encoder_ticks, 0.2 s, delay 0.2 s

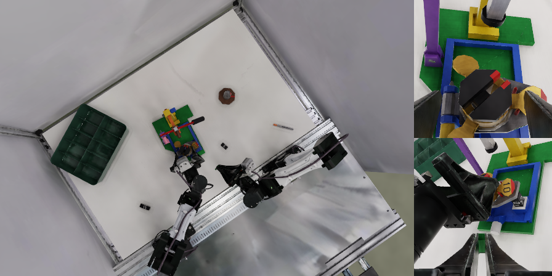R joints 90 62 27 9 73 55, 154 -45 191, 96 27 -11, 18 -85 -49, 8. L joints -59 90 31 37 -47 -27, 290 43 117, 95 -17 -24, -13 -97 19, 74. Camera 205 -15 1425, 6 -4 -100, -56 -83 0
3075,2754,2359,2147,2877,2673,8,1380,3067,2400,2467,1517,1739,74

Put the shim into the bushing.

3075,2754,2359,2148,2877,2673,0,1385,3069,2402,2477,1536,1756,74
